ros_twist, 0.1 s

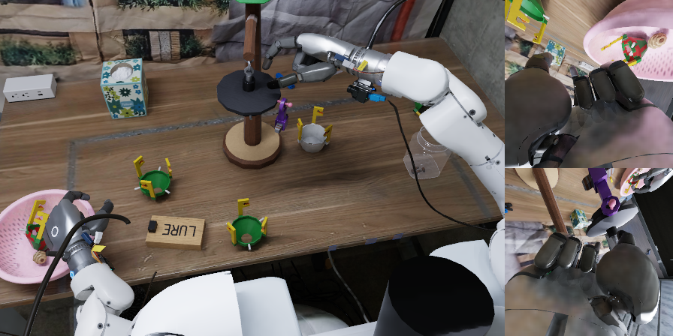R 494 11 394, 3 75 -66, -100 4 0, 43, tips -82 -126 234, -79 -181 235, -35 -137 137, -14 -139 133, 0 -145 126. L 440 404 140, 69 -28 -67, 40 91 3, 38, tips -83 135 216, -81 182 217, -43 145 119, -22 148 118, -5 154 112. Camera -173 166 968, 61 -11 -78, -17 -99 0

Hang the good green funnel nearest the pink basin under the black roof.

right_twist: {linear: {x: 0.000, y: 0.000, z: 0.000}, angular: {x: 0.00, y: 0.00, z: 0.00}}
right_gripper: {position: 0.046}
right_thumb: {thumb_x: 0.000, thumb_y: 0.000, thumb_z: 0.000}
right_index: {index_x: 0.000, index_y: 0.000, index_z: 0.000}
right_middle: {middle_x: 0.000, middle_y: 0.000, middle_z: 0.000}
right_ring: {ring_x: 0.000, ring_y: 0.000, ring_z: 0.000}
right_little: {little_x: 0.000, little_y: 0.000, little_z: 0.000}
left_twist: {linear: {x: 0.040, y: -0.140, z: -0.019}, angular: {x: -0.18, y: -0.27, z: 0.13}}
left_gripper: {position: 0.041}
left_thumb: {thumb_x: 0.000, thumb_y: 0.000, thumb_z: 0.000}
left_index: {index_x: 0.000, index_y: 0.000, index_z: 0.000}
left_middle: {middle_x: 0.000, middle_y: 0.000, middle_z: 0.000}
left_ring: {ring_x: 0.000, ring_y: 0.000, ring_z: 0.000}
left_little: {little_x: 0.000, little_y: 0.000, little_z: 0.000}
